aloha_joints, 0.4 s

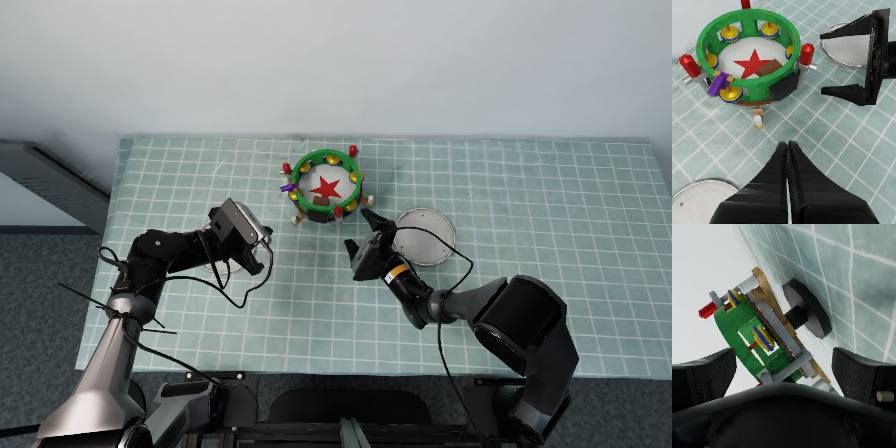R joints 46 119 -37 14 -64 -59, 348 7 83, 80 54 -24, -48 36 -80, 85. L joints 6 73 -43 -56 51 89, 293 191 190, 46 -57 -69, -77 -63 1, 0. Camera 36 50 851, 39 1 -92, 2 -100 0
[0.106, 1.268, -0.751, -0.982, 0.893, 1.548, 0.00, 0.810, 2.069, -0.648, 0.252, -1.122, -1.028, 0.86]

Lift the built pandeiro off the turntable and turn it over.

[0.106, 1.265, -0.751, -0.985, 0.893, 1.557, 0.00, 0.684, 2.039, -0.637, 0.017, -1.137, -1.305, 0.87]
